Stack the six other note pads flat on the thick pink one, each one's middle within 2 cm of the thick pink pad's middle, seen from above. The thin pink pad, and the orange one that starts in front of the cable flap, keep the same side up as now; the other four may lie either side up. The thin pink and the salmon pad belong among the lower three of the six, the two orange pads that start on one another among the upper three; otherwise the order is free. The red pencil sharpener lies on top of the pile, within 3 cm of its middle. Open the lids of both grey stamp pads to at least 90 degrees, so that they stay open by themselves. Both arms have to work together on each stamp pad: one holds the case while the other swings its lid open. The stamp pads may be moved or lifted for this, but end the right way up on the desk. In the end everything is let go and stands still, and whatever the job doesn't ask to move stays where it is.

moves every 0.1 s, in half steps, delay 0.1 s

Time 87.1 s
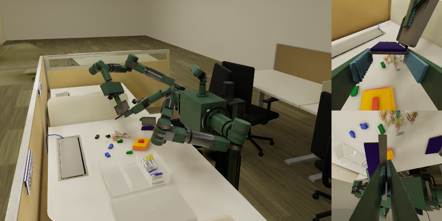C520 R434649669543580459544521587003e434609773 L444654655421556526531500595059e497631555 E482546

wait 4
L500500500500500500515
L500500500500500500515
L500500500500500500507
hold
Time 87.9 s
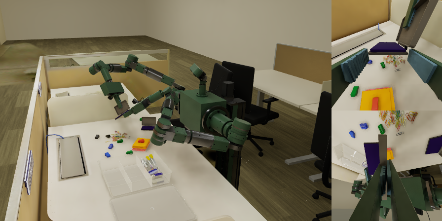C520 R434649669543580459544521587003e434609773 L444654655421556526532500595073e497631554 E482546

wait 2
L510494497
L521486493
L541468485
L564454479
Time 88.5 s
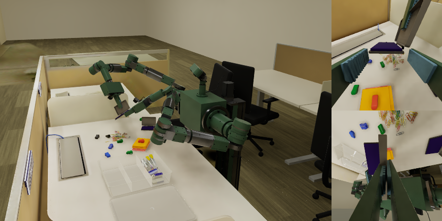C520 R434649669543580459544521587003e434609773 L447652654421555527532500595073e498629554 E482546

R510508505500498504498 L575448457
R517516509501496510498e503504516 L583446440
R538536523504490524498 L568462415
R556550532505486534498 L554478396
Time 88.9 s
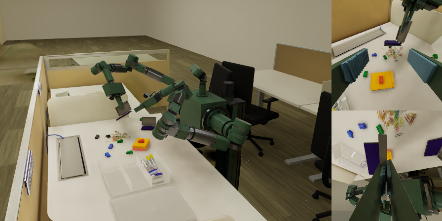C520 R437652670539583460540523589003e435609775 L462641644421555527532499595073e503623546 E482546

R565556537507482539498 L540488399
R567560539507482541498 L533490410
R567562539507482543498 L523494437
R567562539507482543498 L515496461
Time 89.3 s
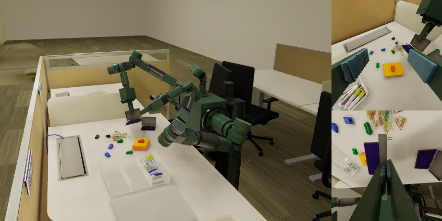C520 R451665678519593468521528594003e440603783 L471639625421555527531499595073e511624530 E482546

R558576532505484534498 L507500484e503512488
R544592525504488528498e520470495 L500500496e498510498
R523582514501494516498e507484488
R508566505
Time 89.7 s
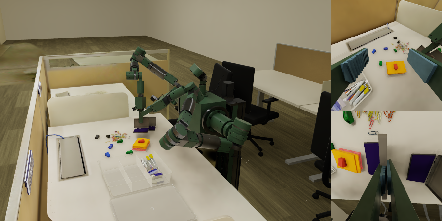C520 R461682684499596473505527596003e445597784 L472639621421555526531499595073e512626526 E482546

R500542500
R500526502
R500510500
hold
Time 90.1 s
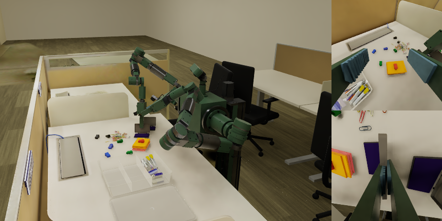C520 R462689684498596472504528596003e444598783 L472639621421555526531499595073e512626526 E482546

hold
hold
R500500500500500500518
R500500500500500500518
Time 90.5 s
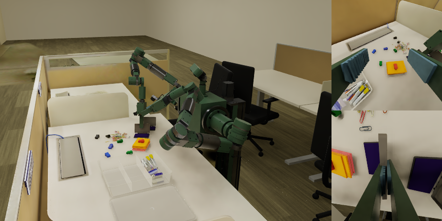C520 R462689684498596472505528596007e444598783 L472639621421555526531499595073e512626526 E482546

R500500500502500500509
hold
hold
hold
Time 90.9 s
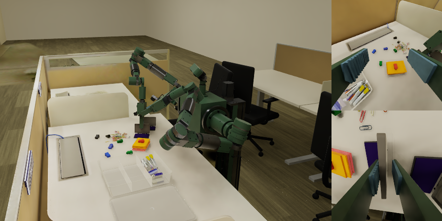C520 R462689684498596472504528596020e444598783 L472639621421555526531499595073e512626526 E482546

R500482504500500500504
R499466510
R501434514500500500519
R501406514500500500517
R500420506500500500514
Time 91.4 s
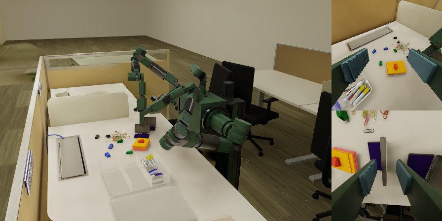C520 R462680686498596473505527596038e446596786 L472639621421555526531499595073e512626526 E482546

R500446502500500500509
R500476500
R500494500
hold
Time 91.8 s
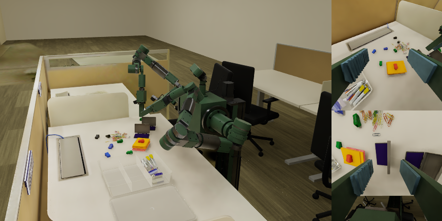C520 R462670687498596472505528596049e450594788 L472639621421555526531499595073e512626526 E482546

hold
hold
hold
hold
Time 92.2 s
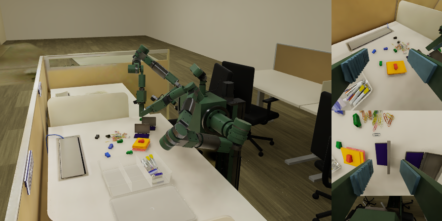C520 R462670687498596473505527596049e450594788 L472639621421555526531499595073e512626526 E482546

hold
hold
hold
hold
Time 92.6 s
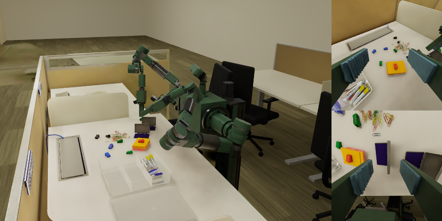C520 R462670687498596473505527596049e450594788 L472639621421555526531499595073e512626526 E482546

hold
hold
hold
hold
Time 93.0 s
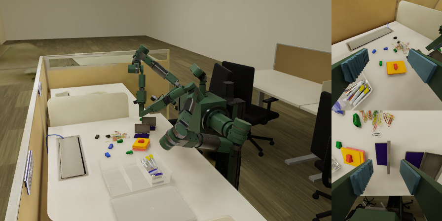C520 R462670687498596473505527596049e450594788 L472639621421555526531499595073e512626526 E482546

done
